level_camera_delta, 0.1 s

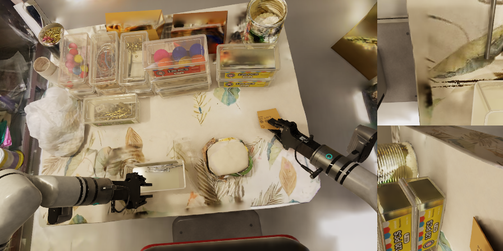R 162 680 187, -59 46 66, 11 86 -49, 21. L -186 665 15, 44 90 3, -7 1 100, 24. Camera 715, -11 96 28, 99 11 0

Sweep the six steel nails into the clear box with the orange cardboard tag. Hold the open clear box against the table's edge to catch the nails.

R514499484500500500501 L496484501500500500501
